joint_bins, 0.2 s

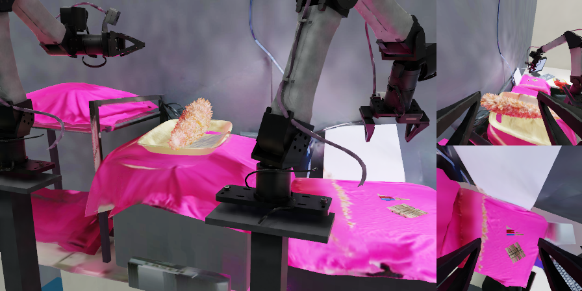R joints -34 110 78 -42 -19 -50, 374 -496 379, 39 12 -91, 32 -95 1, 89. L joints 5 82 45 37 71 -1, 354 180 598, 40 -92 0, -92 -40 1, 88. Camera -684 -475 591, 90 36 -23, 37 -93 0

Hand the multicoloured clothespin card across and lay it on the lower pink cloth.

128 128 128 128 128 128 255 128 128 128 128 128 128 254
